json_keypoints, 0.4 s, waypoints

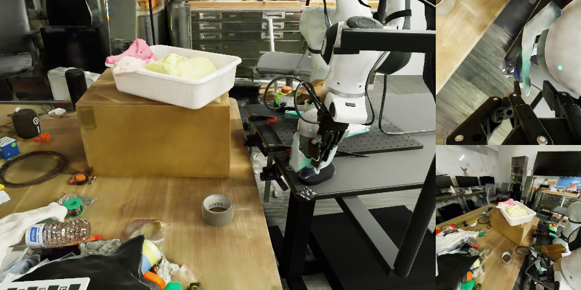R 148 339 196, 5 -17 -98, -81 -58 6, 35. Camera 496 1032 659, -11 -86 -50, -99 13 0
{"arm": {"points": [142.1, 360.2, 314.2, 170.3, 355.2, 194.5, 125.2, 323.3, 198.0]}}

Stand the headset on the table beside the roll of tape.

{"arm": {"points": [144.2, 363.2, 309.2, 172.7, 357.4, 189.5, 127.1, 326.0, 193.0]}}
